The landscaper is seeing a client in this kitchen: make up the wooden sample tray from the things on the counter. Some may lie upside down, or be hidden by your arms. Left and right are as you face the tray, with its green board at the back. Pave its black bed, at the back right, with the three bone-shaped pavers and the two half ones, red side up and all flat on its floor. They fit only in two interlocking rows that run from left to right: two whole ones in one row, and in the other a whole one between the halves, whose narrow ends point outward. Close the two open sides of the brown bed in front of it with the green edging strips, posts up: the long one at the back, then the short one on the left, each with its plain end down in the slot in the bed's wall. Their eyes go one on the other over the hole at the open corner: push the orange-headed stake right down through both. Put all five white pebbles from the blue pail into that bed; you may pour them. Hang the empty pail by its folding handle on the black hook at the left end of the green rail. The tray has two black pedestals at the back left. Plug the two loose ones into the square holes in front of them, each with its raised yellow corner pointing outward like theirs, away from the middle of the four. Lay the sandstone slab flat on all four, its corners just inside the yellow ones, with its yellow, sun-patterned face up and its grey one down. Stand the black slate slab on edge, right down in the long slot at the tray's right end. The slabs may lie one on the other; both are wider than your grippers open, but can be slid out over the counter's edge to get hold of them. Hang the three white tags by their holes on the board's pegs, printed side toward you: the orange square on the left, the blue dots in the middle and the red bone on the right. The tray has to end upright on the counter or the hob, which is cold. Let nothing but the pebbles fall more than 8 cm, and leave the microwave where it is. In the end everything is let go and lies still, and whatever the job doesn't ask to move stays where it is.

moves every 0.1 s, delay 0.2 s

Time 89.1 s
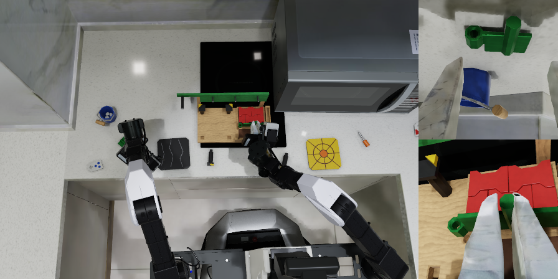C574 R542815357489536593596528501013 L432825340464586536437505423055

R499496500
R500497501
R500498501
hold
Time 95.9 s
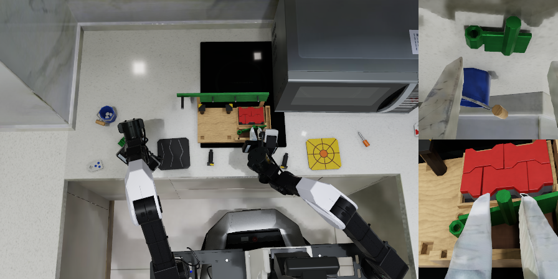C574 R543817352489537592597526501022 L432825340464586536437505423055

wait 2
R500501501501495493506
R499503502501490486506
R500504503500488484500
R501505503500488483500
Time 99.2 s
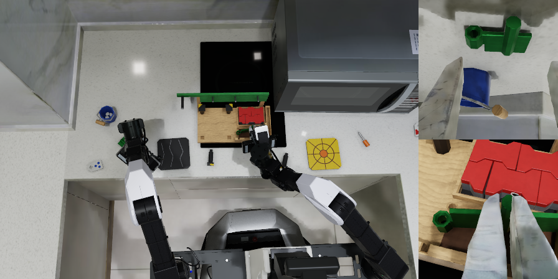C574 R541822355483539591598500519010 L432825340464586536437505423055

R501503504499513500490
R501503502499508499490
R500504500
R500503499
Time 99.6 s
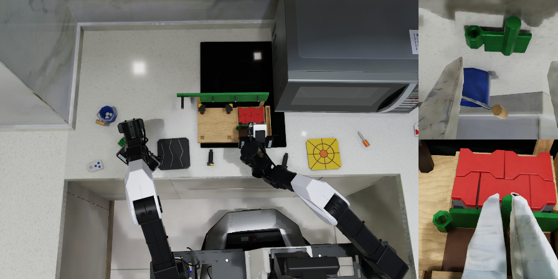C574 R541821357498538593600502502010 L432825340464586536437505423055

hold
hold
R501501500500500500514
R501501500500500500510
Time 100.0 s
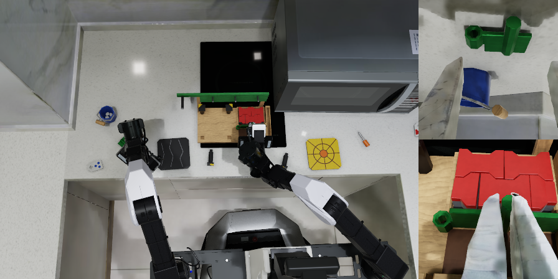C574 R541821357498538592600501502010 L432825340464586536437505423055

R501500500500500500507
hold
hold
hold
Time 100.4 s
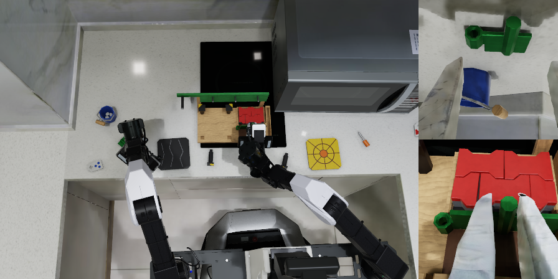C574 R541821357498538592600501502020 L432825340464586536437505423055

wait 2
R500494496
R500488491
R499480487
R499475485
R498482488
R498491494
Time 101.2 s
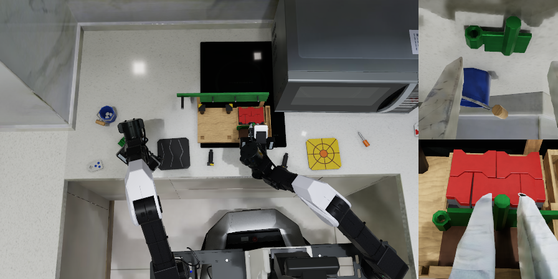C574 R542817354499538593600502501020 L432825340464586536437505423055

R500498498
R501502498
R501502499
R501502499
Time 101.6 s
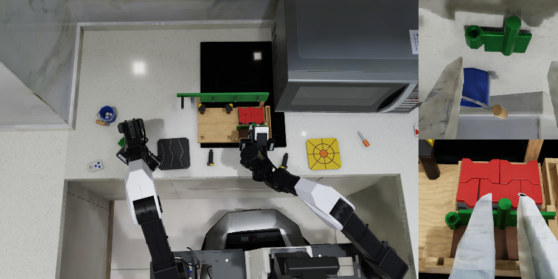C574 R542814353498537593600503501020 L432825340464586536437505423055

hold
hold
hold
L499509501500500500482
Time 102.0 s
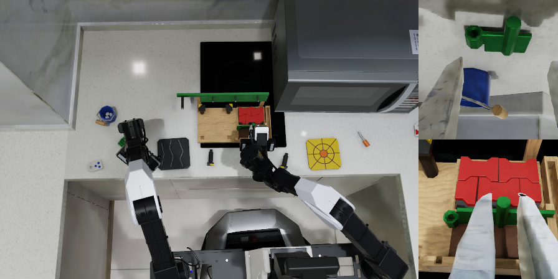C574 R542814353498538593600502501020 L432825340464586536437505423055

L498518502500500500482
L497522500499500500490
L497521499
L497516501
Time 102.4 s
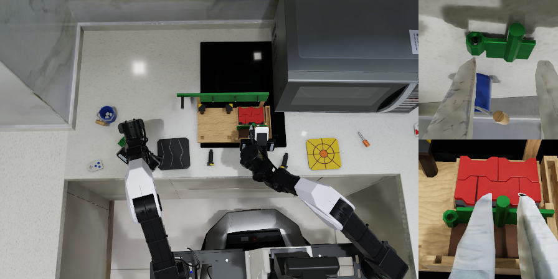C574 R542814353498538593600502501020 L432830340464586536437506423038

L498513502
L499508500
L499504499
hold
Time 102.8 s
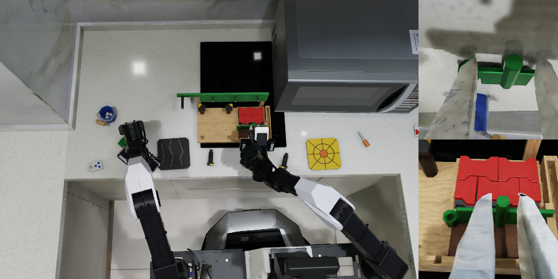C574 R542814353498538593600502501020 L431834341464586535437505423037

hold
L500501500500501500463
L500501500500501500463
L500501500500500500479
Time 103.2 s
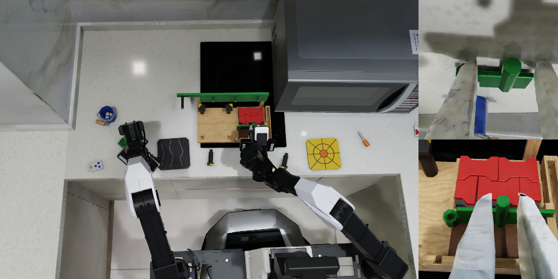C574 R542814353498538593600502501020 L431834341464586536436505423021

L500501499500500500490
L500501500500500500491
L500501499500500500491
hold
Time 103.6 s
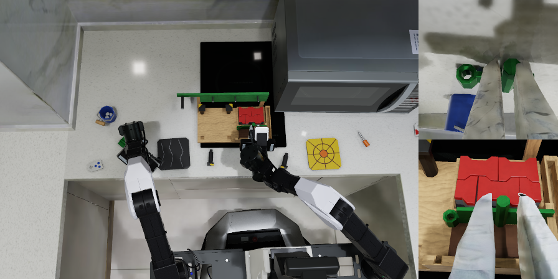C574 R542814353498538593600502501020 L431834341464586536436505423010

hold
hold
hold
R513501498496504506539 L503488500500500498491
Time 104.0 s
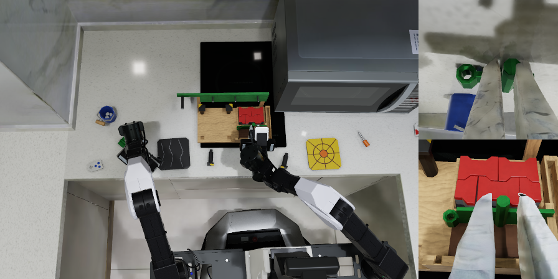C574 R542814353498538593600502501020 L431834341464586536436506423010

R527502496493508512539 L505475500
R547500495489515519525 L525468503503499488491
R562495496487521526506 L542461509508497480491
R570492497486525528500 L552462510506497476491
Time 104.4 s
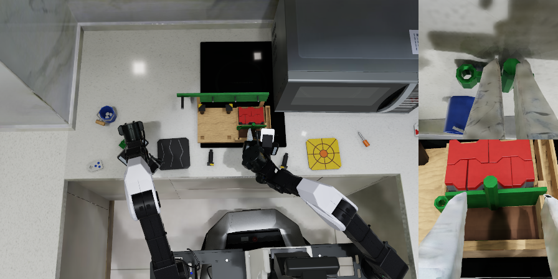C574 R549818350500548588598519490057 L435831339471589534439510422010

R571491496486528529500 L559466510504497474491
R571491495487531529500 L560470510502496473491
R571493495487533529500 L560471511501496473491
R571494494487535529500 L561474510498496473491
